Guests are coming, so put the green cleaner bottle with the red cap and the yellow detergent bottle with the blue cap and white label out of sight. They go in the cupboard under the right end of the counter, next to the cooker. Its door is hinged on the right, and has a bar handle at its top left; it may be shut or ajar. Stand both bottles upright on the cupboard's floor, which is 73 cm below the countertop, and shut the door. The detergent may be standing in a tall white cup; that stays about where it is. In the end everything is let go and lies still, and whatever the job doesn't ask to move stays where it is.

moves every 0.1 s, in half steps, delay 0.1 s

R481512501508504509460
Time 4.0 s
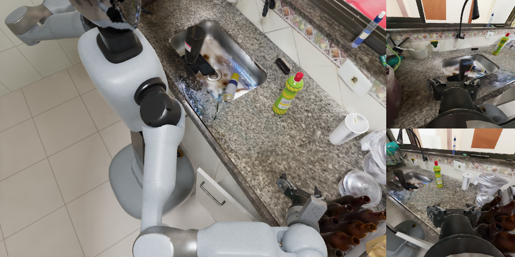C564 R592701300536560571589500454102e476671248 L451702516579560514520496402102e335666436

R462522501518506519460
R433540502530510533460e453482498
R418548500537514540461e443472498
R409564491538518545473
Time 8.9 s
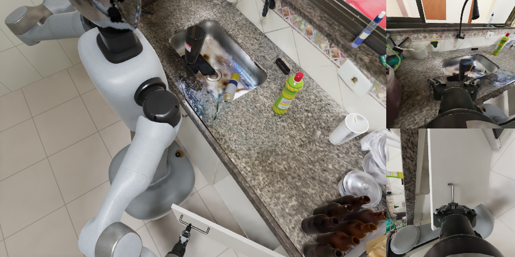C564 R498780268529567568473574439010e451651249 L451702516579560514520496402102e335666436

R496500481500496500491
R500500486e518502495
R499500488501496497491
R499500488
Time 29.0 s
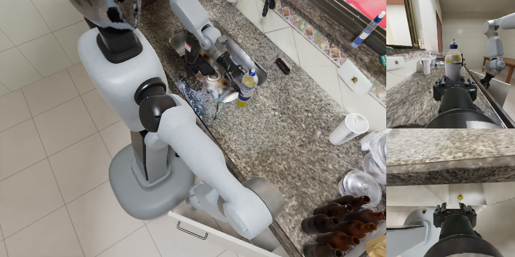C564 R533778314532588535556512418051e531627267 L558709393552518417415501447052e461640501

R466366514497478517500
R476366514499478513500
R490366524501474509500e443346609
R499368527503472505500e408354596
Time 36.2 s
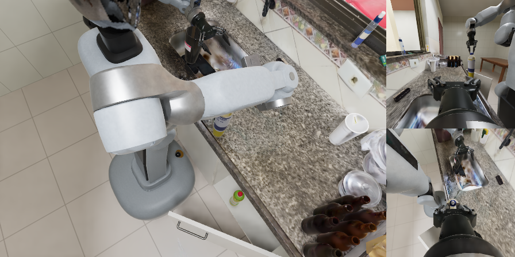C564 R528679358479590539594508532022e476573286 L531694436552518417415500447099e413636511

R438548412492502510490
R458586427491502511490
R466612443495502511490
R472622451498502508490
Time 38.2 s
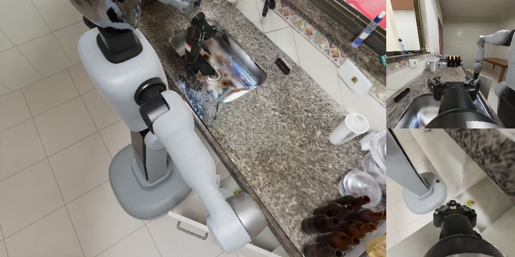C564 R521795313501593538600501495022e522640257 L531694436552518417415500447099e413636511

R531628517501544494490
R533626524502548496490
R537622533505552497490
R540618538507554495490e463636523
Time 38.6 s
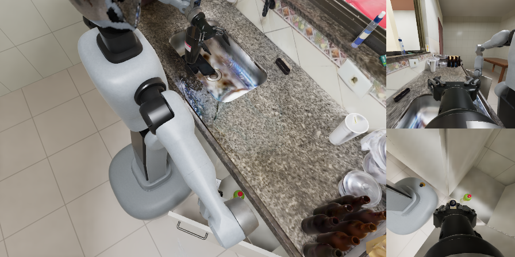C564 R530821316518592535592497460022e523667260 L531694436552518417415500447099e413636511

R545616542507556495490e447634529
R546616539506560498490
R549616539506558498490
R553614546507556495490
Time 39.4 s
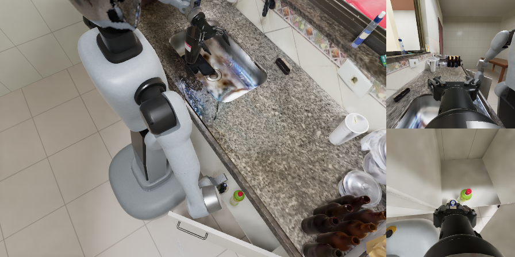C564 R550864332542589520544500410022e507713282 L531694436552518417415500447099e413636511

R549544529
R553538532
R536528521
R520522511
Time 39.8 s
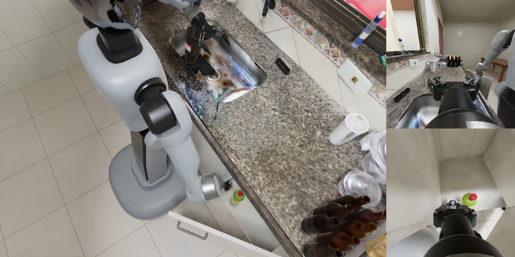C564 R559872337542588520541500409022e507721294 L531694436552518417415500447099e413636511

R505520504
R503516505
R501508509
R501502509
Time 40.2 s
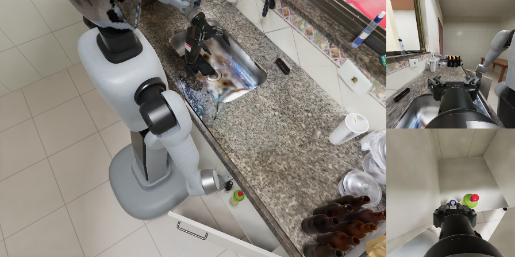C564 R560876337542589519541500409022e507724300 L531694436552518417415500447099e413636511

R501498509
R501498509
R501498512
R501498512
R501498509
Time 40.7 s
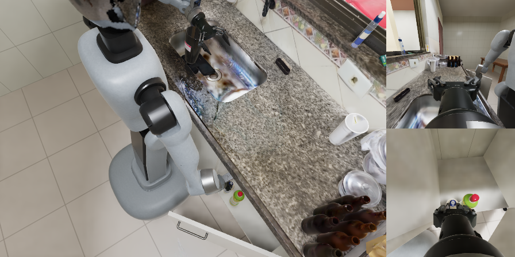C564 R560876337542589519541500409022e506724301 L531694436552518417415500447099e413636511

R499498506
R499498503
R500500500
hold
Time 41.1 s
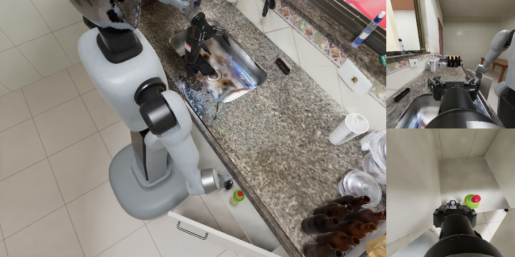C564 R560876339542588520542500409022e507725301 L531694436552518417415500447099e413636511

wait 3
R500502500
R500504500
R498502501500500500531
R499500503500500500531
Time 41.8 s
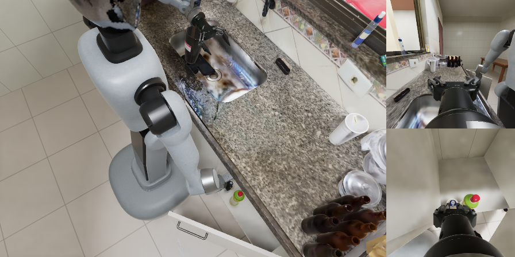C564 R560877338542588519542500409024e506725301 L531694436552518417415500447099e413636511

R499500503500500500526
R498502501500500500508
hold
hold
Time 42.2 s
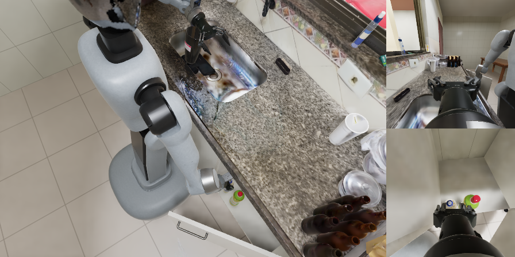C564 R561876338543588520542500409052e506725302 L531694436552518417415500447099e413636511

hold
hold
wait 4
R486474497
R472450495
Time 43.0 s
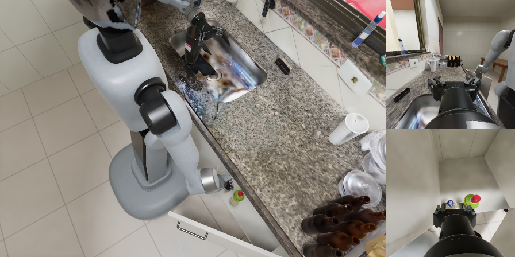C564 R561876338543588519542500409052e506724300 L531694436552518417415500447099e413636511

R444438489501502502500
R426434490503506505500
R396446482506516508500
R380458470506524508500e441468431
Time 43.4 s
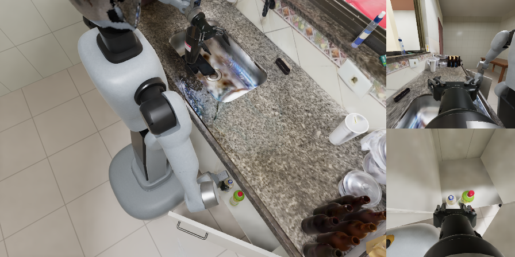C564 R550864334543589518538500407052e504716284 L531694436552518417415500447099e413636511

R365468466507526510500e428474440
R368468462507526510500
R374466457507526510500
R373466459507526510500
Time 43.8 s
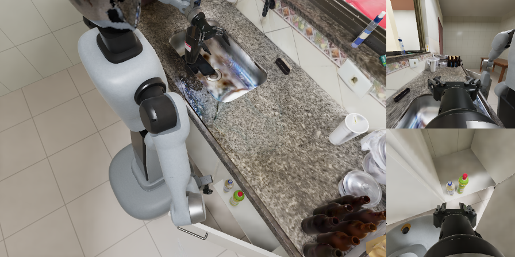C564 R525857327541590514520506402052e492710272 L531694436552518417415500447099e413636511

R371468457505528511500e430468461
R370468458505528511500e422468464
R371466457507528510500
R370468455507526510500
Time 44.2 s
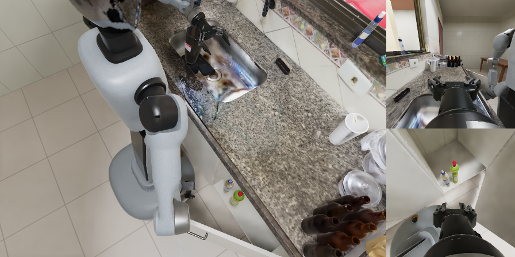C564 R500851319537592510500511401052e480703265 L531694436552518417415500447099e413636511

R374466450507524510500
R376462449507524510500e419448473
R382458440508520512500e413436472
R383456432508520512500
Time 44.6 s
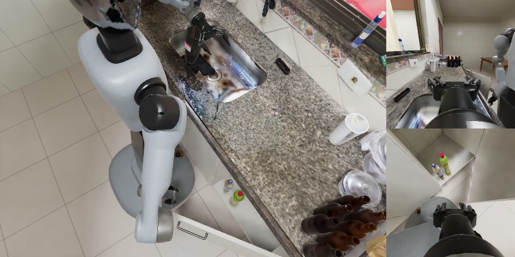C564 R476843309533594510483517403052e467694259 L531694436552518417415500447099e413636511

R398452414510514510460
R410448411514508510460e461416471
R453444385514492507465e491408465
R485440372516482506484
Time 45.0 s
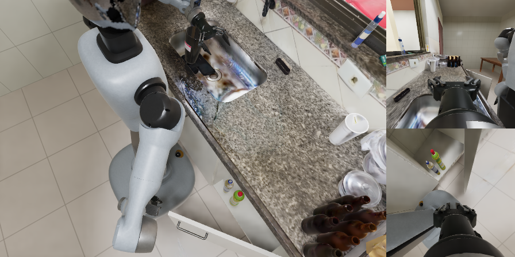C564 R457833295528594519475526407016e459680253 L531694436552518417415500447099e413636511

R532444369516470502500
R552446377517464500500
R568448383518464495500e552464484
R574450384519466492500e534480494
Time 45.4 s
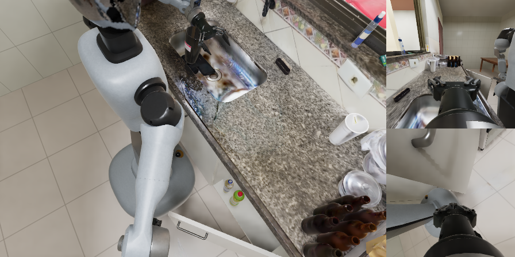C564 R463821274521590539494541409003e469667247 L531694436552518417415500447099e413636511

R581462430518476488500
R594474477519482482500
R578488529514490488500
R558500543
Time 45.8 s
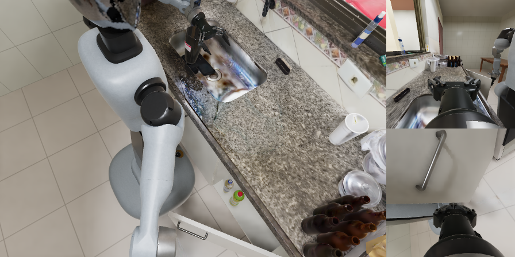C564 R478813264520581555513554417003e474667247 L531694436552518417415500447099e413636511

R544498572502506499500
R541496581503512501500e504482495
R542496597503518501500e495484496
R554494615504524499500
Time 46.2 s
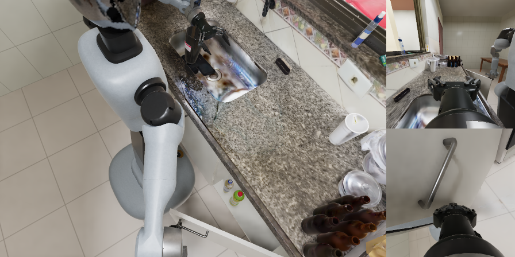C564 R488814276524581553509553415002e477664246 L531694436552518417415500447099e413636511

R559492622504526499500
R563492617504524499500
R567494612504524499500
R575494611503526498500e471526508
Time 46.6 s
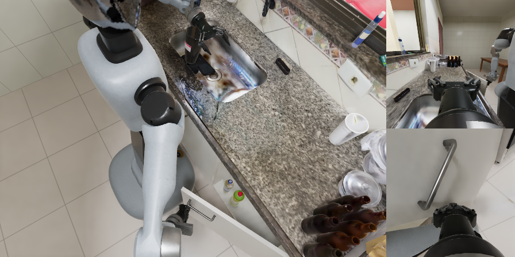C564 R499814297533581548494553415002e477665246 L531694436552518417415500447099e413636511

R582492609503526498500e465534509
R584490605504526499500
R591492598504526499500
R594492596503526498500
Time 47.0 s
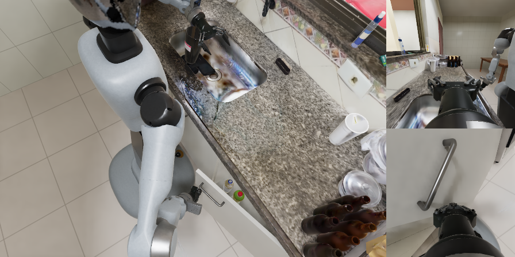C564 R514814316541581541478553418002e472671248 L531694436552518417415500447099e413636511

R581492580505520497500
R564490565505516497500e480550521
R544496540502512499500e482538517
R534496532502508499500
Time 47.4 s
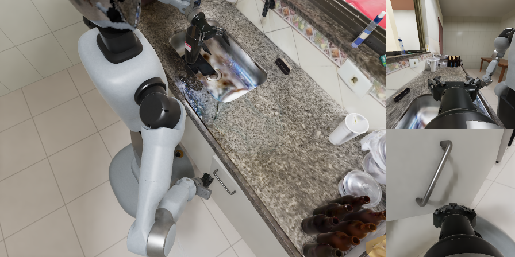C564 R529814329548580536468554422002e469682252 L531694436552518417415500447099e413636511

R531498525500506500500
R530496526501508502500
R528496527503508501500
R529496524502506499500
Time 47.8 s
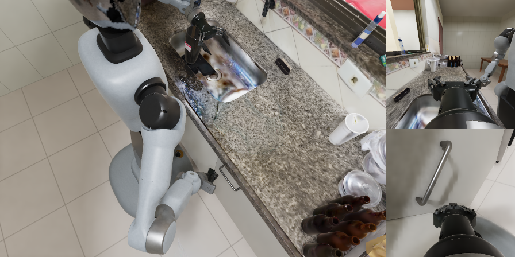C564 R535814333550580533463554424002e468686254 L531694436552518417415500447099e413636511

R517498515
R507498507
hold
hold
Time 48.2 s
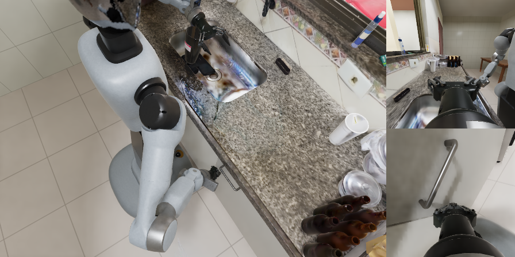C564 R538813336550580532462554425002e468688255 L531694436552518417415500447099e413636511

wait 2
R479488490
R457476476
R439470464499500503540
R445470465499500503540
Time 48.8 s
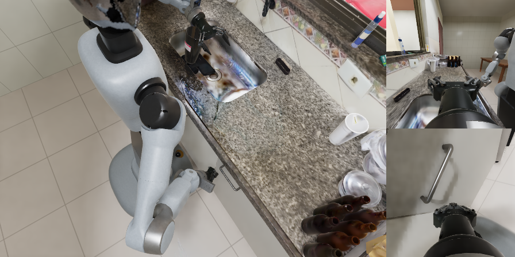C564 R533810333551580532462555425007e467684254 L531694436552518417415500447099e413636511

R454474471500500500540
R461480475500500500540
R470486481498498501540
R478488486500498500540
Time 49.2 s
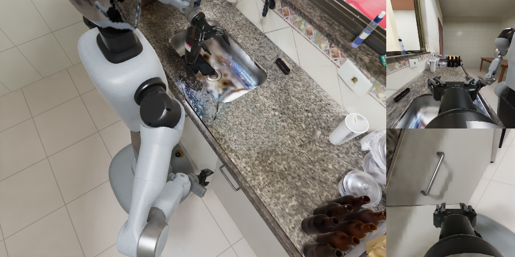C564 R524806328550580532461554425064e464675250 L531694436552518417415500447099e413636511

R482488488500498500529e483480497
R483490485498500501516e483482497
R486492490500500500505
R487494492
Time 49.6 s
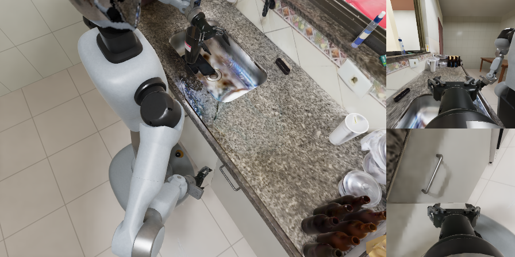C564 R521803326550580533462554425100e462672250 L531694436552518417415500447099e413636511

R489494491
R489494491
R489494495
R492494496
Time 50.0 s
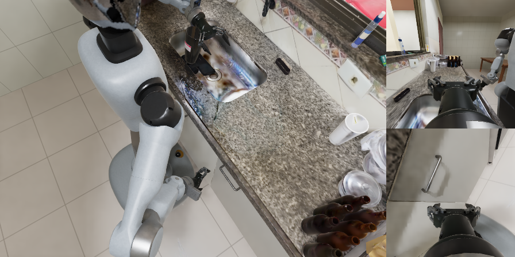C564 R519802324550580533462554425100e461670249 L531694436552518417415500447099e413636511

R495496496
hold
hold
hold
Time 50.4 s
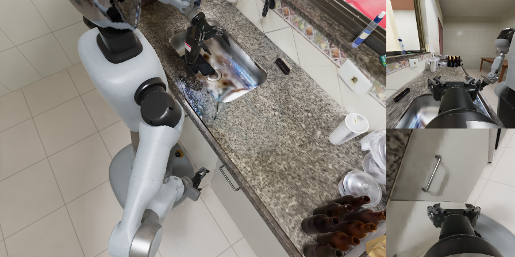C564 R518802324550580533462554425100e461669249 L531694436552518417415500447099e413636511

hold
hold
hold
hold
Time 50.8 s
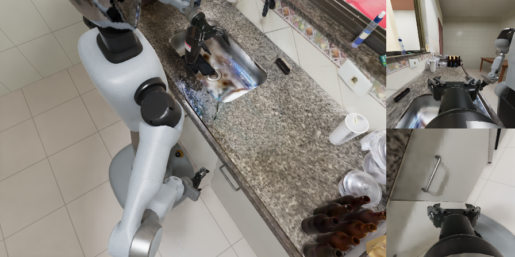C564 R518802324550580533462554425100e461669249 L531694436552518417415500447099e413636511

hold
hold
hold
hold
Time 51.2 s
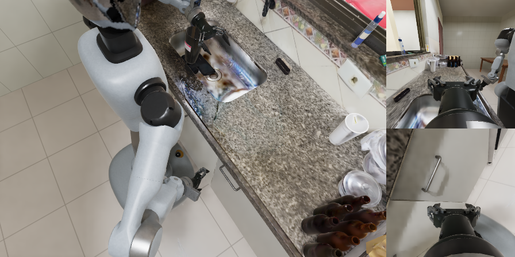C564 R518802324550580533462554425100e461669249 L531694436552518417415500447099e413636511

hold
hold
